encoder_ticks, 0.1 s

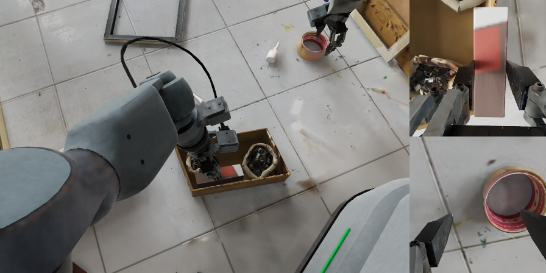R joints 18 37 -132 62 73 -3 -24, 326 -560 82, 0 1 -100, 77 -64 -1, 74. L joints -9 -85 97 -65 -30 11 55, 322 -38 118, -37 -8 -93, -74 63 24, 32. Camera 219 147 864, 23 -30 -93, -78 -62 0
2247,2470,548,2754,2884,2018,1774,74,1945,1079,3146,1312,1702,2172,2675,32

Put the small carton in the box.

2247,2470,548,2754,2884,2018,1774,74,1959,1064,3140,1338,1707,2167,2682,0
